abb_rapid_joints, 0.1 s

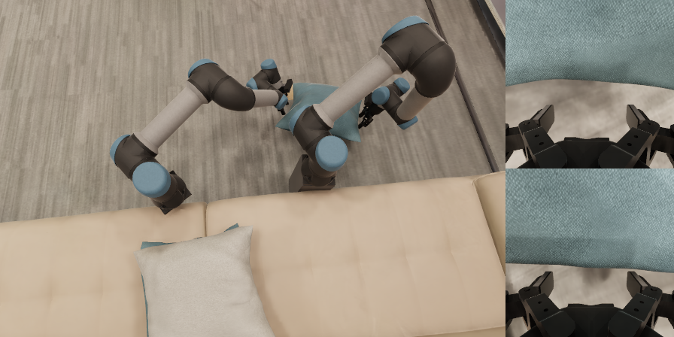R joints -328 -38 111 -139 -88 -128, 297 -675 213, -13 40 -91, 85 -44 -31, 85. L joints -173 -8 56 -136 -124 60, 468 -300 158, -47 -32 -82, -85 43 31, 85. Camera -294 10 1534, 30 -5 -95, -15 -99 0
T_ROB_R: MoveAbsJ [-328.0,-37.7,111.1,-138.9,-88.2,-128.3], vmax, fine, tool0;
T_ROB_R: g_MoveTo 84.9;
T_ROB_L: MoveAbsJ [-173.5,-8.3,55.7,-135.9,-124.5,59.6], vmax, fine, tool0;
T_ROB_L: g_MoveTo 84.8;

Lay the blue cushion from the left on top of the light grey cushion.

T_ROB_R: MoveAbsJ [-326.8,-40.8,114.5,-139.3,-88.1,-125.4], vmax, fine, tool0;
T_ROB_R: g_MoveTo 85.0;
T_ROB_L: MoveAbsJ [-172.1,-9.7,56.3,-133.6,-125.8,63.2], vmax, fine, tool0;
T_ROB_L: g_MoveTo 84.9;
